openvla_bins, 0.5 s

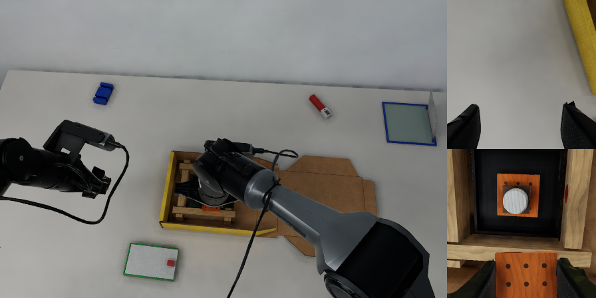R -24 105 771, -8 38 92, 100 7 6, 37. L -248 56 716, 23 18 96, 91 31 -28, 52. Camera 821, 0 -46 -89

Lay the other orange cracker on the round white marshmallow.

123 120 132 161 142 129 86 128 128 128 128 129 128 135
